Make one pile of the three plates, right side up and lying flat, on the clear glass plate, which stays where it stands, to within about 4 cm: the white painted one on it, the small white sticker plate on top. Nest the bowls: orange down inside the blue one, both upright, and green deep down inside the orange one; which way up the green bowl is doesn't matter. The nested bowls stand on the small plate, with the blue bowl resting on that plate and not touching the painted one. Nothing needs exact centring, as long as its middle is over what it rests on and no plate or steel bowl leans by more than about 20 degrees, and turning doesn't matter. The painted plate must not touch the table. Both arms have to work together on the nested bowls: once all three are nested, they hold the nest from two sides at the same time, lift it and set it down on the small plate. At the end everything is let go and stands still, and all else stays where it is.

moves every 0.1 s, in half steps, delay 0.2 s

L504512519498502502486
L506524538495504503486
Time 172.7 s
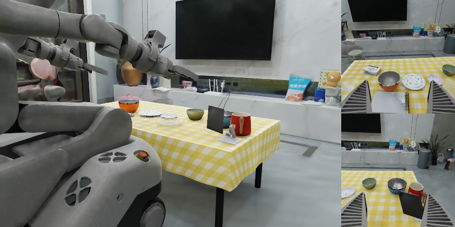C512 R515520500561538570575499434118e395469391 L415521585560536571576502435119e309471464

L515542564491508504469
L519552584489510504477
L526556601487512503467
L530558610487514505479
L529558616489514506474
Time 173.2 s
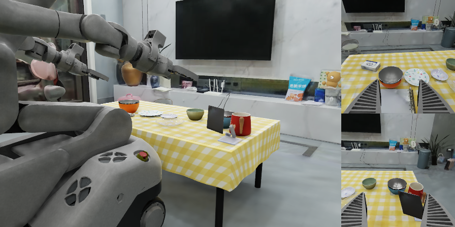C512 R515520500561538570575499434118e395469391 L417533601563545563571499430067e312488481

L529558618489514506486
L527560618486512507484
L524558619486512507492
L523554615489512506494
L520552610489512506500
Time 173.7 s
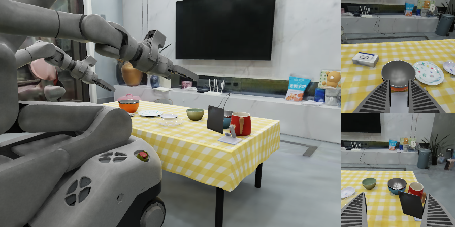C512 R515520500561538570575499434118e395469391 L423551628566557549563493422031e319501517

L518534592493510505500
L511518574497506504500
L506506542
L502496521
L503496505
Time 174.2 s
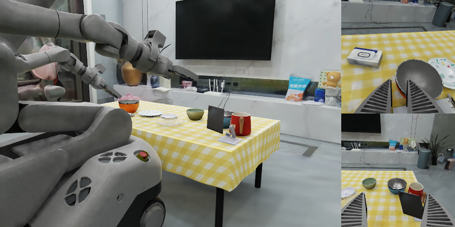C512 R515520500561538570575499434118e395469391 L426561646567563540558489419030e324499541

hold
hold
L514512511
L529526520
L534528525
L533526527
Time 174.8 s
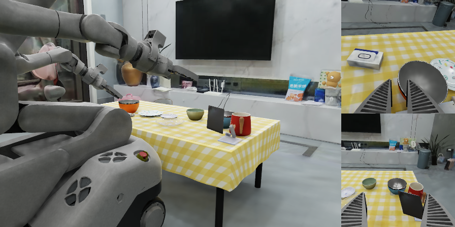C512 R515520500561538570575499434118e395469391 L429564647567563539557490418030e327499544

L530522525
L524518521
L513508515
L504500509
L501498504500500500469
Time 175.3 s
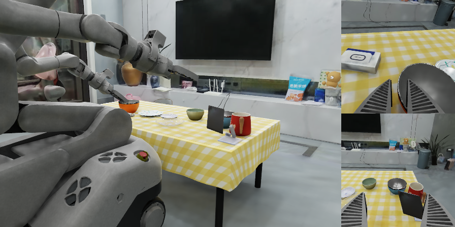C512 R515520500561538570575499434118e395469391 L436569652567562539557490419030e333500549

L500500502500500500469
L500500502500500500489
L500500500500500500494
L500500500500500500494
L500500500500500500494
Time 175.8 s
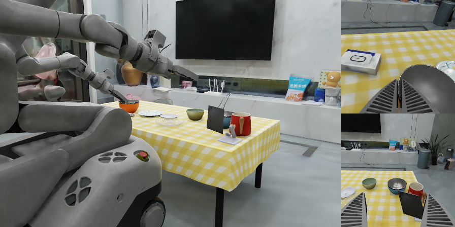C512 R515520500561538570575499434118e395469391 L436569652568562540557490419006e333500549

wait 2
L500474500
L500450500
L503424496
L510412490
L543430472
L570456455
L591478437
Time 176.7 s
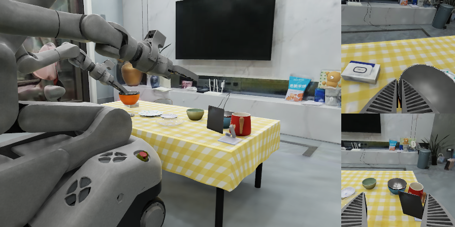C512 R515520500561538570575499434118e395469391 L439553651567562540558491419000e334500550

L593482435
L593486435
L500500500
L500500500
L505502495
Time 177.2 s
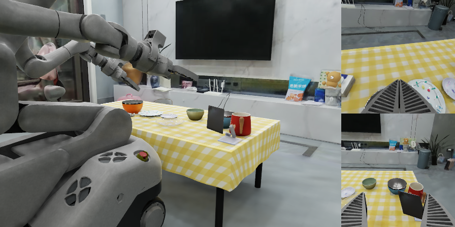C512 R515520500561538570575499434118e395469391 L456549639568562539557489418000e343505548

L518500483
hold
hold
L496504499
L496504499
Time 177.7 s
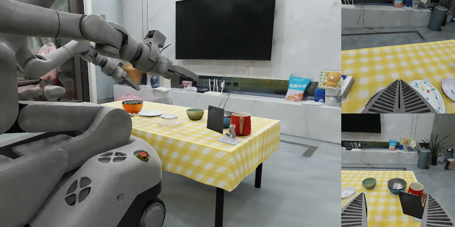C512 R515520500561538570575499434118e395469391 L457549638568562539557490418000e343505548

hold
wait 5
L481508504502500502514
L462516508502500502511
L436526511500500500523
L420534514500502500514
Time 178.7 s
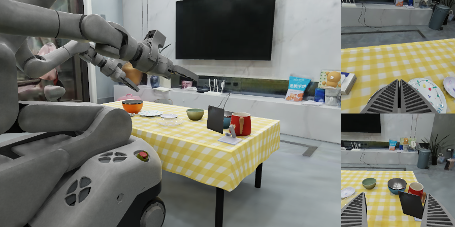C512 R515520500561538570575499434118e395469391 L453551639567563540558491419010e340505547

L418540512500502500513
L420540510500502500507
L438532505
L453524502
L480512500
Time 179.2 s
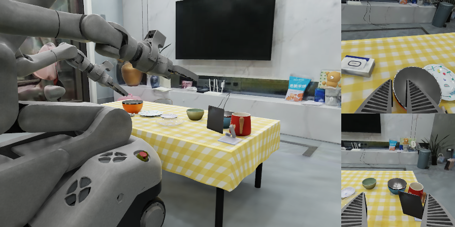C512 R515520500561538570575499434118e395469391 L433559644566563540558491419028e329501543

L496504497
L505496497
L507496495
L507496497
L507496497
L505498497
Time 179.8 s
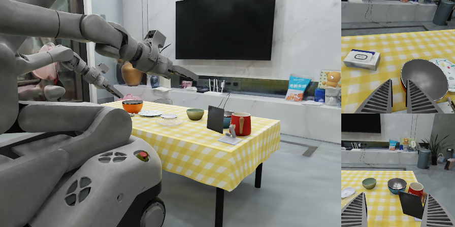C512 R515520500561538570575499434118e395469391 L430561644566563540558491419028e326500542

hold
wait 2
L517512508
L533526517
L539528527
L539526530
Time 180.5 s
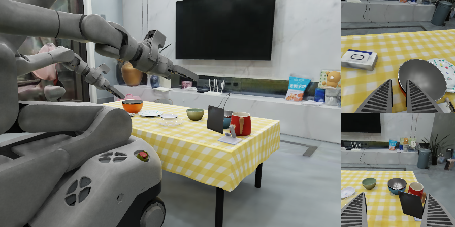C512 R515520500561538570575499434118e395469391 L434564644567563539557490418028e328501543

L533522527
L527518526
L514508519
L504500511
L499498506502498500471
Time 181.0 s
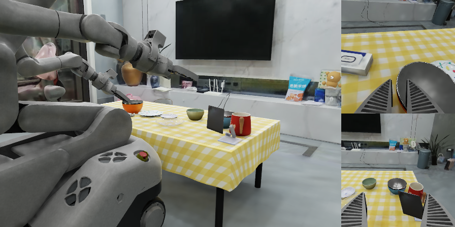C512 R515520500561538570575499434118e395469391 L441569648567563539557490418028e335502548

L499498506500498502471
L499498506500498502490
L497500505500500502494
L498500502502500500494
L500500500500500500494
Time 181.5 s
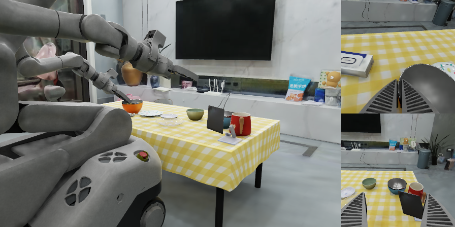C512 R515520500561538570575499434118e395469391 L441569649567563540557490419006e336502548

hold
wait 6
L500474500
L500448500
L511420496
L521408488
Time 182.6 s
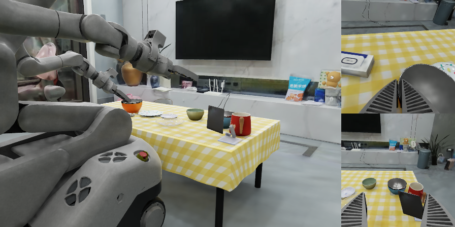C512 R515520500561538570575499434118e395469391 L441565649567563539558490419006e336502549

L551430470
L577458453
L595478436
L596480438501498496494
L596484438
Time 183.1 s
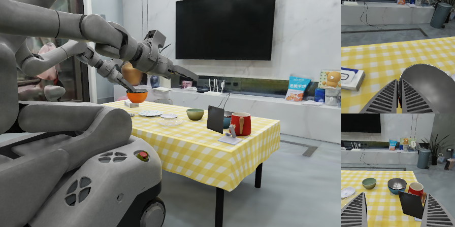C512 R515520500561538570575499434118e395469391 L454551640566564539557490419006e342504549

L597486436
L596486438
L596486438499500496494
L596486438
L596488440e569510484
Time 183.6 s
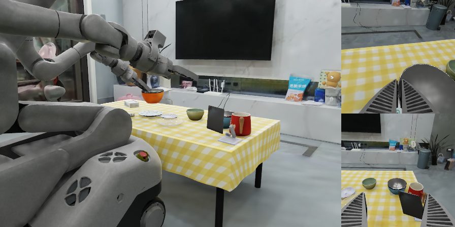C512 R515520500561538570575499434118e395469391 L477549624567563540558490419006e358511544

L596490438498498498494e569506484
L597492436
L599492435
L598490439
L600488441499498496494
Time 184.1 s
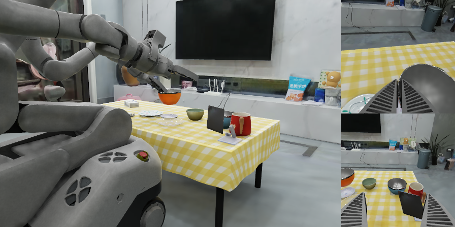C512 R515520500561538570575499434118e395469391 L500549608567563540558489420006e375513539

L600490441499498494494
L600492439
L598492441
L598492441
L600492439e560474498
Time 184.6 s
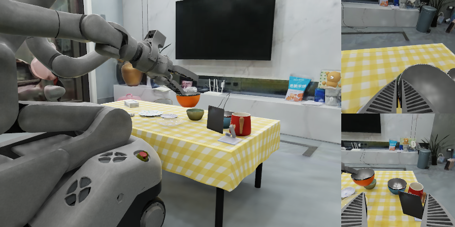C512 R515520500561538570575499434118e395469391 L523550593567562540559488420006e392511532

L600494439499498496494e558470506
L599494445
L597494445
L596492442
L577490455501498496494e552456515
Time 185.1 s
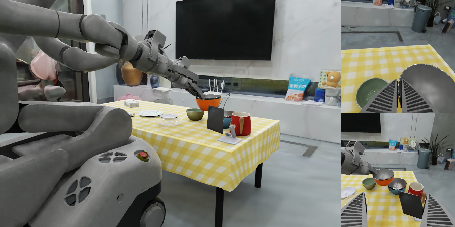C512 R515520500561538570575499434118e395469391 L546552578567562540559487421006e407503531

L563488464e540460523
L532492494
L514488503
L506490501
L504492499
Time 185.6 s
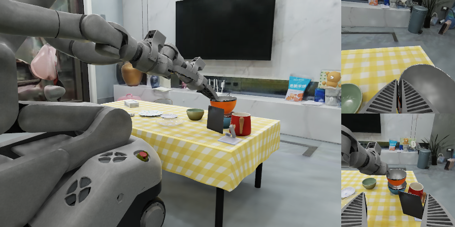C512 R515520500561538570575499434118e395469391 L558552571567562540560487421006e416496533

L504494499
L504494499
L504494499
hold
hold
hold
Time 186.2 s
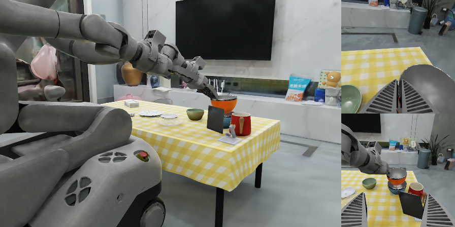C512 R515520500561538570575499434118e395469391 L558551570568561541560486421006e417495533

hold
L502520500500502502494
L504538499499504506494
L506544499500504508494
L506540501e516474530
L504532501e510480531
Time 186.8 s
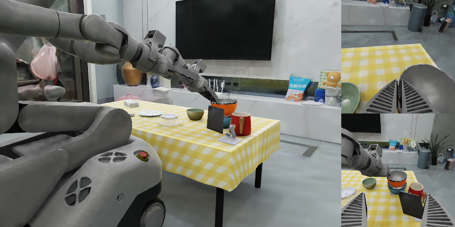C512 R515520500561538570575499434118e395469391 L559557570566564539559488420006e418493534

L496530520
Re508500491 L497516516
Re508500491 L499506504
L500502500500500502516
L500502500500500502516
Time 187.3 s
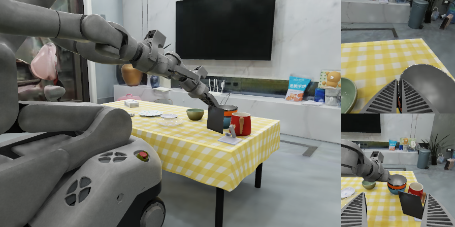C512 R515520500561537570576499434118e396469391 L559562570566564539559489420006e420490538

L498502502500500500514
L498502502
L498506500
hold
hold
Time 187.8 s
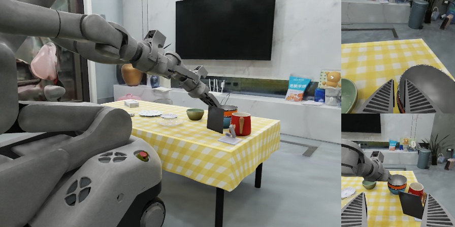C512 R515520500561537570575499434118e396469390 L559563570566564540559489420021e420490538

L502496502
L502496502
L493470496
L484446490
R507514524499498504488 L443460500511510508500
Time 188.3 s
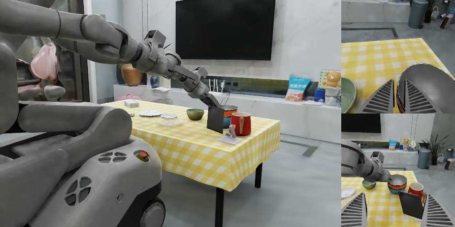C512 R515520500561537570575499434118e397472391 L560559570567563540559489420021e417492539

R516528550497498505488 L411480516523520515500e422548543
R529540586496496507471 L380514538536528522500e398546567
R537548610496494509477 L365532562544534523500
R542550623496494509470 L358542565548534524500
R545548628496494509482 L358542567548534524500
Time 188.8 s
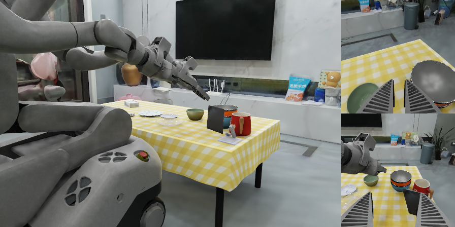C512 R519530513556545569577502436080e407489400 L541552575568561541542512410021e400499549

R546548626496494509477 L358540563548534524500
R546546626496496511487 L357536569548534524500
R543548627496496511483 L361530569548534524500
R543546629496494511490 L365522572548532522500e383432564
R541548629496494511489 L365520568548532522500e388426550
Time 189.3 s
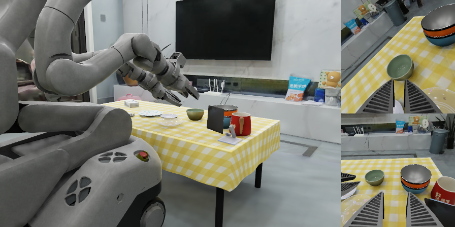C512 R529546542548554569579507439043e430513428 L508561587571556543507554416021e371494568

R539548629496494511495 L365526560547534522500
R535546626498494512500 L364526564547534522500
R536544622498494512500 L366524566547534522500
R528530602498494510500 L373526564543532521500
R520516580499496506500 L377530560541530519500e426444491
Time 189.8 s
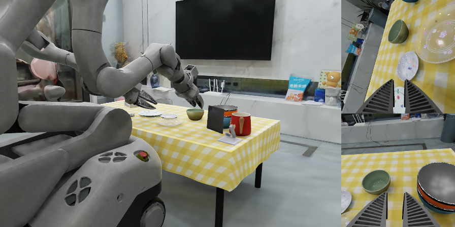C512 R539563570539563567580513442032e447517453 L477566601574551543473582449021e347477577

R509502547 L402532549532524515500e448466487
R501494523 L417544528521516515500
R498492510 L454526513511508508500
R496494507 L481512502
R496494507 L496504497
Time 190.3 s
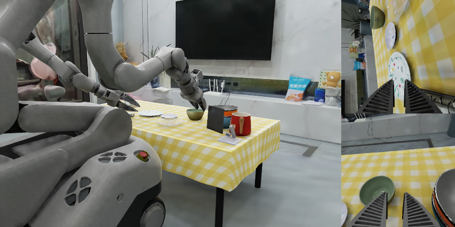C512 R541565579536564567581515443032e454514464 L457572611577549542457587477021e335467577

R496494507 L496502497
R499494506 L496502497
R500496502 L496502497
L499502496
hold
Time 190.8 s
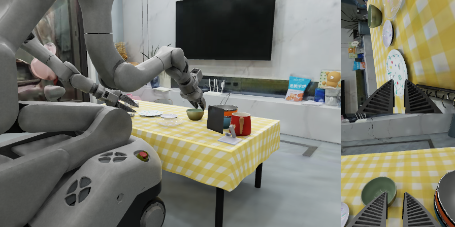C512 R541565580536564568581515443032e454514464 L456572611577549541456587477021e335468577

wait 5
L508506491500484500500
L518512483500466502500
L521516478498462502500
L519516477498466502500
L511510488498480502500
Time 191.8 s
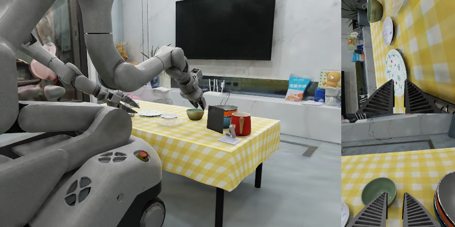C512 R541564580536564568581515443032e454514464 L459574609568549554460587471021e339475575

L506506493498492500500
L499502504
L495502505
L494502507
L494502507
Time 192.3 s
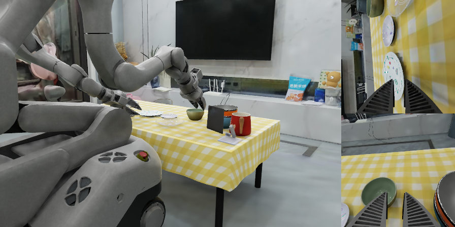C512 R541564580536564568581515443032e454514464 L461575606564550559463587467021e345483573

L497500505
hold
hold
hold
hold
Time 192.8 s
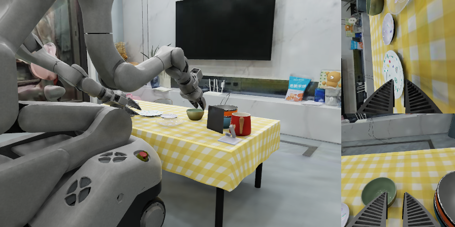C512 R541564580536564568581515443032e455514465 L460575607563550559463587466021e345483573

R507514516 L507512507
R516526530 L513522515
R523526539 L522516513
R522524541 L526504513
R519520537 L526500513
R516516532 L524502511
R510504520 L518500504
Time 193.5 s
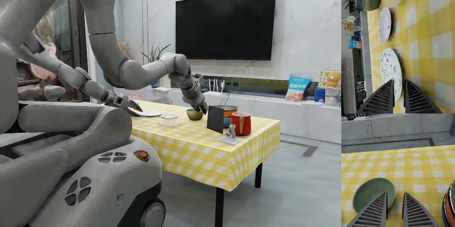C512 R545573587536565567581514443032e458512469 L463579612562550560463587467021e348485573

R504496511 L511500498
R503494507502500500468 L507500497498502500479
R501496504502500500468 L507500497498502500479
R503496505500500500487 L507496497500502500495
R502496502500500500494 L505498497
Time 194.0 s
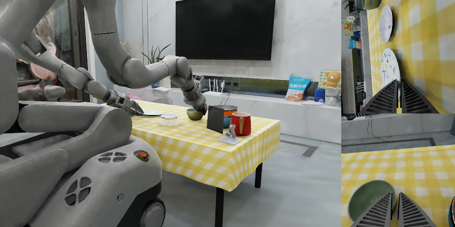C512 R546574589536564568581515443006e459511471 L464579613563550560463587466003e349485574

R502498502500500500494 L503500496
R500500500500500500494 L503500496
L503500496
hold
R500476500 L504478493500504500497
